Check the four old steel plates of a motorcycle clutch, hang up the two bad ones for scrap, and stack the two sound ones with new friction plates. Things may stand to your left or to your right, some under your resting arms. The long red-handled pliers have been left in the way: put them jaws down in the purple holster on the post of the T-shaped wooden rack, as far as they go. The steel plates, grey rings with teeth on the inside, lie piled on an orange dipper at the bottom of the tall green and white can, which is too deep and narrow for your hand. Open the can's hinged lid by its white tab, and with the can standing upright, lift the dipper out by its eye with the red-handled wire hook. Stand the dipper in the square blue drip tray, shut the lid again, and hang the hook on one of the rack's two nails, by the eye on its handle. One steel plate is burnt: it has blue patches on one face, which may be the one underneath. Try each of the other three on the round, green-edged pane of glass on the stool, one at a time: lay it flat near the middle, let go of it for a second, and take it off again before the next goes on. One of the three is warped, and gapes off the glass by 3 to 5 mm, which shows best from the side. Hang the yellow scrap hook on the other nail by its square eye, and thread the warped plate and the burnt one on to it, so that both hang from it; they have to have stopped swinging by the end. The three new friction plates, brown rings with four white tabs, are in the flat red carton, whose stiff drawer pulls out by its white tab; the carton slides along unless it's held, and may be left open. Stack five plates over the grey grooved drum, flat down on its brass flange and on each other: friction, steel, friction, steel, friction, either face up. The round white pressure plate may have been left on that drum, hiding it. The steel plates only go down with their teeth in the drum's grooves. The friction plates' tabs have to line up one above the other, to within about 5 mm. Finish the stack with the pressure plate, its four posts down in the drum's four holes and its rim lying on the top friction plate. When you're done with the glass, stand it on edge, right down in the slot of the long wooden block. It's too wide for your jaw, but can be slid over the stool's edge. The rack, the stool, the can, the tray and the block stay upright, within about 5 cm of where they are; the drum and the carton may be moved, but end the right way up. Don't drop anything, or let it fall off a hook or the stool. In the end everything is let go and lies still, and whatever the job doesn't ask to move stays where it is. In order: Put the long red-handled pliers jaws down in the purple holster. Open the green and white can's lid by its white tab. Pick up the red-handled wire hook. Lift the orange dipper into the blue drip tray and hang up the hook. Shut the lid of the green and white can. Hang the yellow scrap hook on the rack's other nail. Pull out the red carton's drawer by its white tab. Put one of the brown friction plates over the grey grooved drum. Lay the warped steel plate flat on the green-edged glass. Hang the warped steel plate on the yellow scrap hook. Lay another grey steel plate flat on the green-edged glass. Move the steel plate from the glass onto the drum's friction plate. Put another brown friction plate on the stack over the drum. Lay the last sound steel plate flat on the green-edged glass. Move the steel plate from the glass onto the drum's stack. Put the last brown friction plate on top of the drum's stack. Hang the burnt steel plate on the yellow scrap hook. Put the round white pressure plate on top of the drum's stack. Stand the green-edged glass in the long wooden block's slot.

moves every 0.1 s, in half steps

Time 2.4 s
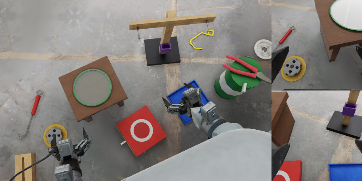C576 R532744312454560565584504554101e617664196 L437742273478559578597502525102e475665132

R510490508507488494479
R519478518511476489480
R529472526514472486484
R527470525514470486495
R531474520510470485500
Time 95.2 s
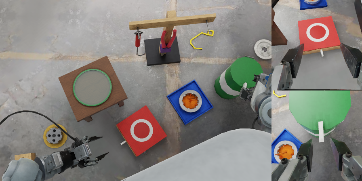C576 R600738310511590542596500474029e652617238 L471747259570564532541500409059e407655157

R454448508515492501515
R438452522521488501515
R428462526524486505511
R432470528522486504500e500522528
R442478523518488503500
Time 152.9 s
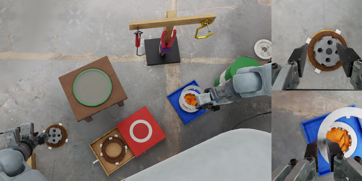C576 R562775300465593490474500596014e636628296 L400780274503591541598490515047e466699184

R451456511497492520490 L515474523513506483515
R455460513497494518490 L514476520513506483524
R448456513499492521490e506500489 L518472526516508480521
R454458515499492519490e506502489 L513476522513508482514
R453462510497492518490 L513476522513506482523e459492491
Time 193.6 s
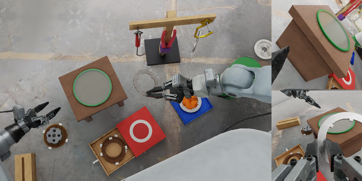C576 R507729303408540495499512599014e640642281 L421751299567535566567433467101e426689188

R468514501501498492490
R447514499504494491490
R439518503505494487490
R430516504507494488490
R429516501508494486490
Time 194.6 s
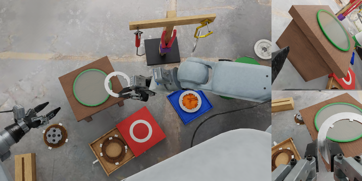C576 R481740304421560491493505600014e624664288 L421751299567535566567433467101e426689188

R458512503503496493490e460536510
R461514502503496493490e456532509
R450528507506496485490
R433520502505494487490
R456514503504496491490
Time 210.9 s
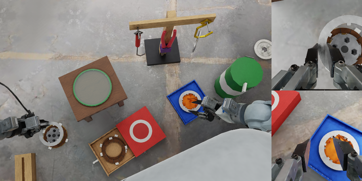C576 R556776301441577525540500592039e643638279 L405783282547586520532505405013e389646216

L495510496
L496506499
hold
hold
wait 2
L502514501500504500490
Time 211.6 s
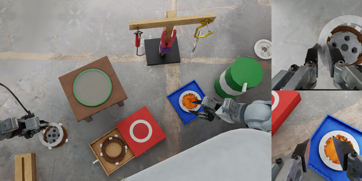C576 R556776301441577525540500592039e643638279 L404785282546586520532505405013e390647217

L503526499500506500490
L501532496499506502490
L495526496
L496516499
L498514499
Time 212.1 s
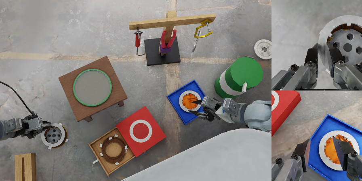C576 R556776301441577525540500592039e643638279 L405790282547587518529505404013e393652220

L498514499
L500516500
L498516499
L498514499500502500490
L496508499
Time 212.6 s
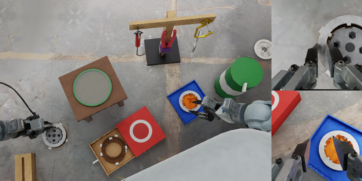C576 R556776301441577525540500592039e643638279 L405794282547586518528505404014e395655222

L496502500e503508493
Le501506492
hold
hold
hold
L498500499499498502514
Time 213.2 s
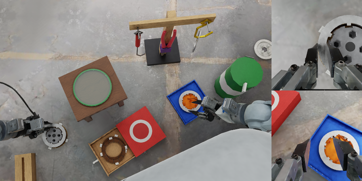C576 R556776301441577525540500592039e643638279 L405794282547587518528505404014e395656221

L498500499499498502509
L502498501500500500507
hold
hold
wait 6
L500486500
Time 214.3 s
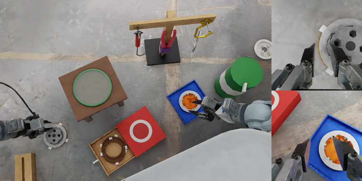C576 R556776301441577525540500592039e643638279 L405794282546587518528505404022e394655220

L500472500
L503462499
L512460496500498500500
L541470488498486499518
L565480482496476500518
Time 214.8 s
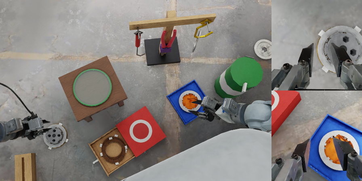C576 R556776301441577525540500592039e643638279 L406786281544588520534504406027e390648214

L559488484496486499512
L564492483498486499500e494494459
L562496478497474503500e496494449
L566496473496480499500
L572494478496482499500
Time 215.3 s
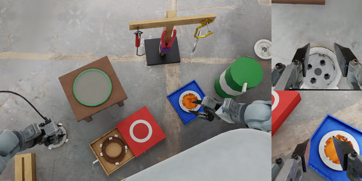C576 R556776301441577525540500592039e643638279 L421785276537589525552502415039e388644203

L567496480497474503500
L564496477496480499500
L567496476496480499500
L562496478497474503500
L566496473496482500500
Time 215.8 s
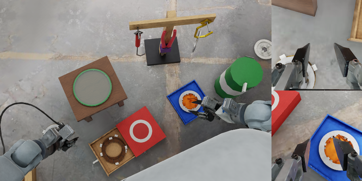C576 R556776301441577525540500592039e643638279 L435784271529591529569501428039e388645197

L565496475496480500500
L562496478495474502500
L563496475496482499500e510522478
L563494479496482499500e514528480
L556496481495476502500
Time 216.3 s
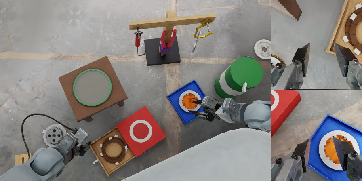C576 R556776301441577525540500592039e643638279 L448783266521593531583500444039e390649193

L563496479496480500500
L540498485498490499500
L528500489500492500500
L522500491499488502500
L533498487498490499500
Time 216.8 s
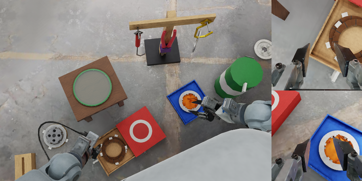C576 R556776301441577525540500592039e643638279 L456783263516593532588500453039e392654192

L525498490498492499500
L518500492497494501500
L517500494497494501500
L517500494e502506511
L516500491500494500500e500504513
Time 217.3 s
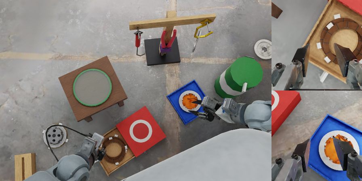C576 R556776301441577525540500592039e643638279 L461783261514594531591500459039e394657193

L513500494500494500500
L512500496
L504500500
hold
hold
L503514497500504500495
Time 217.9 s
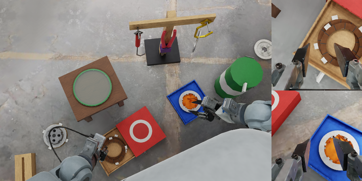C576 R556776301441577525540500592039e643638279 L463783261514594532592500460038e394657194

L506528496499508502495
L502542494497510501489
L500544494497512501491
L494534498499508502494
L496528500
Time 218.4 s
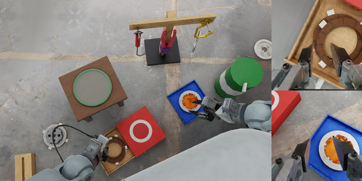C576 R556776301441577525540500592039e643638279 L465791261516594530588499453027e396661198

L496526500
L496524499
L496520494
L497518497
L497518497
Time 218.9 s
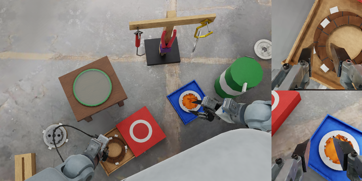C576 R556776301441577525540500592039e643638279 L464795261516594530588500453027e397663199

L500518496500502500500
L498516495e501502513
L498510495e500500511
L495504502
L495502502
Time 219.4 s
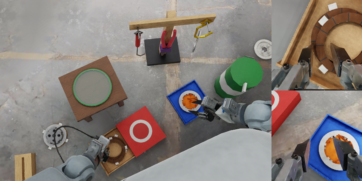C576 R556776301441577525540500592039e643638279 L465797260517594529588499452027e398664200

L495502502
L496502500
L496502500
L496502500
L496502500
L496502500
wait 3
L499500502500500500473
L499500502500500500473
L500500500500500500483
L502500501500500500488
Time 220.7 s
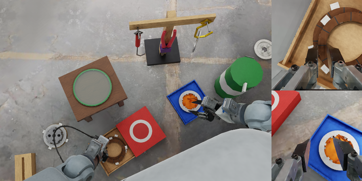C576 R556776301441577525540500592039e643638279 L464798260516594530588500452013e398664201

L502500501500500500488
L502500501500500500488
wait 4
L497480497
L495462496
L493450497503504499490
L491450496505508498490
L477454487508516495490
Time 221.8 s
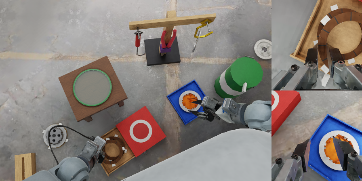C576 R556776301441577525540500592039e643638279 L461789259518593531585500448013e393656197

L468456482512524492490
L447466482510526495490
L438472489510528495490
L430486510506524500490
L419500521502518507490
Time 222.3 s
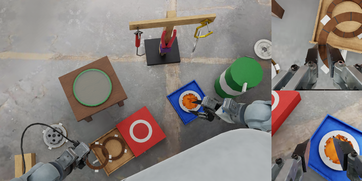C576 R556776301441577525540500592039e643638279 L450782256529590532572502431013e388643191

L440500529502514505490
L438504528502512507490
L437506532499512508490
L431508540498512510490e500506511
L457504529500506506490e501506503
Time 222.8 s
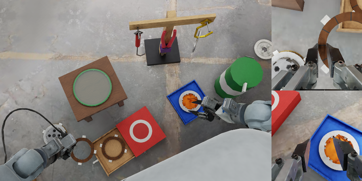C576 R556776301441577525540500592039e643638279 L433783265527592529562506422013e387642194

L456504526500506506490
L448508523498512506490
L429506542500512506490
L452504525499506504490
L454500525499508504490
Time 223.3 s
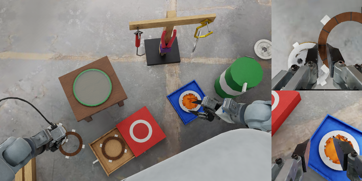C576 R556776301441577525540500592039e643638279 L422784271525593526556508418013e387642198

L449500528497512501490
L435500537499510502490
L450502524499506502490
L461500518497506501490
L467498515497508501490e503510510
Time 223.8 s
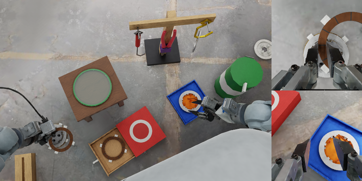C576 R556776301441577525540500592039e643638279 L412785277527594521548505412013e387643204

L463498518499506502490e504510508
L474500514500504500490
L480502507498504499490
L481500510
L481498510500504500490
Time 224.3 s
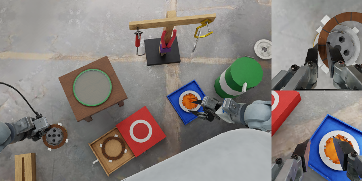C576 R556776301441577525540500592039e643638279 L406785279528594519545505411013e388645206

L485498507
L484498509500502500490
L487500506498504499490
L492498505
L495498502
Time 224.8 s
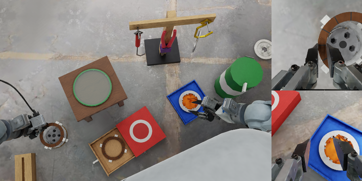C576 R556776301441577525540500592039e643638279 L403784281529594518542504410013e388645208

hold
hold
L498516499
L498528499
L497532497499498502490
L496528494
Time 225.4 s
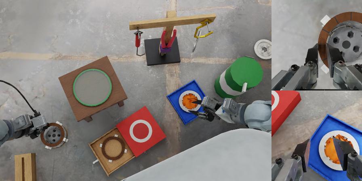C576 R556776301441577525540500592039e643638279 L403789281529594518542505410013e389648210

L497520497
L499516497
L499516497
L501518496
L501518496
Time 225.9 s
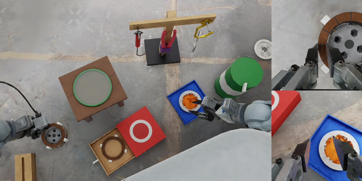C576 R556776301441577525540500592039e643638279 L403793281528594518543505410013e390650212

L501516498
L501510498
L501504498
hold
hold
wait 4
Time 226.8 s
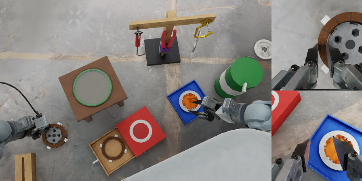C576 R556776301441577525540500592039e643638279 L403794281528594518543504410013e391652213

L501500498500500500514
L500500500500500500510
L500500500500500500507
hold
hold
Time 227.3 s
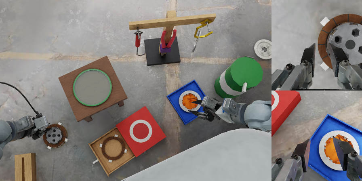C576 R556776301441577525540500592039e642639279 L403794281528594518543504410022e391652213

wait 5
R500514500500500500495
R500528500500498500495
R502542501500498500489
R505548504503498499491
R506552502501498498494
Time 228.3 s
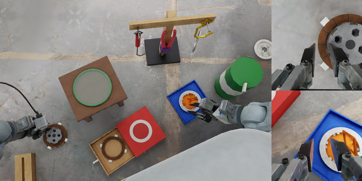C576 R555784300441577524538500592027e640645278 L403794281528594518543504410022e391652213

R506550502
R507542505
R506524502
R506520502
R501520503
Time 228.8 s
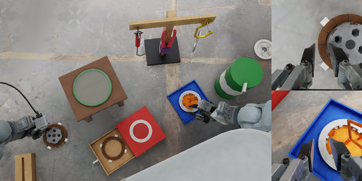C576 R555792301441577524538500592027e638652277 L403794281528594518543504410022e391652213

R502520501
R504516501
R504516501
R502516501
R502516501e496516488
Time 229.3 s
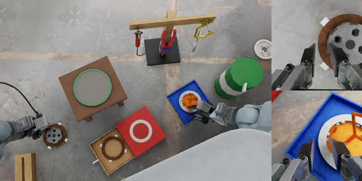C576 R555796301441577524538500592027e636655276 L403794281528594518543504410022e391652213

R502512501e498512489
R504506501
R504502501
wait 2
R502502501
R502504501
hold
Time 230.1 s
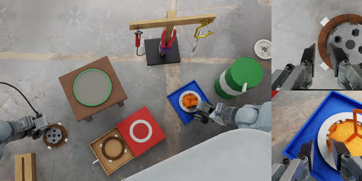C576 R556798301441577524538500592027e636656275 L403794281528594518543504410022e391652213

hold
hold
hold
R499498502
R499496502
R500498500
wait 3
R500498500500500500473
R500498500500500500473
R500498500500500500483
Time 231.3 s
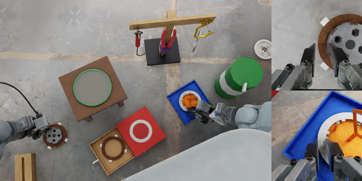C576 R556797301441577524538500592013e636656275 L403794281528594518543504410022e391651212

R500500500500500500487
R502500501500500500487
R502500501500500500487
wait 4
R500472500 L500486500
R500442500 L500472500
R496426500 L501458503
R489426496 L506454507501498498500
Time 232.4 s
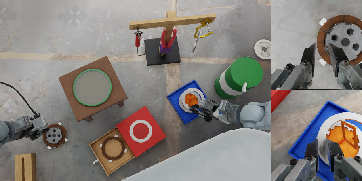C576 R557789302442578524538500592013e640648276 L402790280528594518543504410022e389648210

R487426495 L512454513501490485520
R486426497500498504490 L518456520500482477520
R465432502502490511490 L508466518500480478534
R449440504502484518490 L505472515501482479524
R449450511502484518490 L505480510500486483515
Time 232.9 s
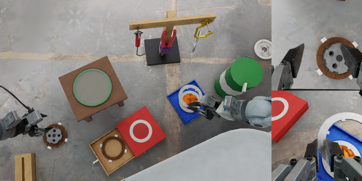C576 R552772301435573520532502595013e643637279 L407780284542588523555496416058e388646207

R453452517503484516490 L504482508500484483524
R448448514504482518490 L508478512501482481521
R449452515504482517490e501502496 L504482508498484482514
R450454513503484516490e500506496 L505480510498486482523
R447452510502486518490 L506480513501484481520
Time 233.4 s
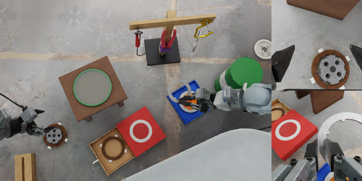C576 R539759303422561509515504599013e643636279 L410774287553579530565484426092e389648206

R448456506502488518490 L508482512501484481514
R445456509500488517490 L507482509498484482500
R442456506500488517490 L508480512501484481500
R443454510500490517490 L508480512500484483500e507514488
R443456504498490516490 L508482507498486482500
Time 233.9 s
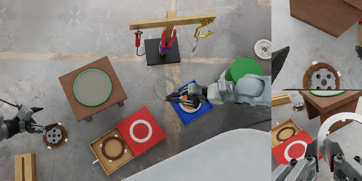C576 R525748303413549500503507600013e641640280 L413768290562569538571472436101e390650204

R439456503497492518490 L510478512499484480500
R439456503497492518490 L507482511500484483500
R440458501498492516490 L509482510501484481500
R439456503498492516490 L507480509499484480500
R440456501496492516490 L506484507498484482500
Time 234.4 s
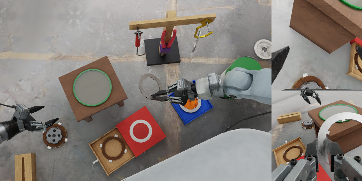C576 R510737302407535491494510599013e638646281 L415762293567558547574459446101e391652202

R464474504498496510490 L504490506500492489500
R487492506e498512493 L509486505499488485500
Re501506492 L511472517498478476500
L517474513499480474500
L515476510500484478500
